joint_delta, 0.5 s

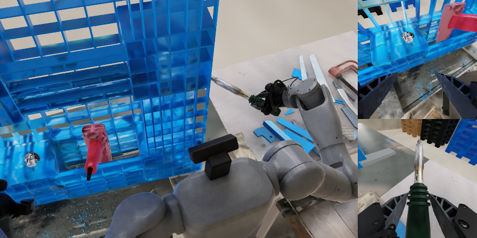R joints 76 44 -65 -98 10 31 61, 422 -378 110, 63 40 -67, 60 -80 9, 43. L joints 32 38 -20 -102 -62 20 -60, 260 495 259, 51 -29 -81, -51 -86 -1, 83. Camera -310 234 1276, 53 -21 -82, -37 -93 0

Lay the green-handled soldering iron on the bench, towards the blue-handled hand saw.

R686595298591416622399457
